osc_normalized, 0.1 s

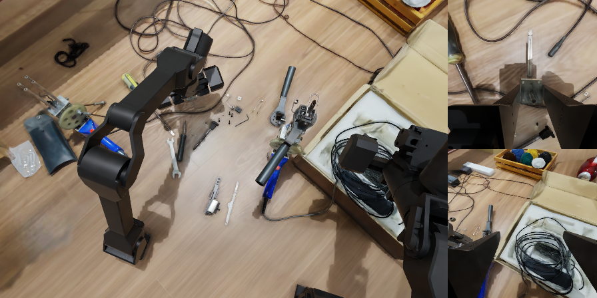R 345 -227 283, 75 0 -66, -1 -100 -1, 86. L 434 230 54, 21 15 -97, 63 -78 1, 26. Camera 116 24 778, 25 8 -96, 30 -95 0

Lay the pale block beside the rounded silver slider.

[0.000, 0.000, 0.000, 0.000, 0.000, 0.000, -1.00, -0.059, -0.048, -0.003, 0.000, 0.002, -0.037, 0.71]
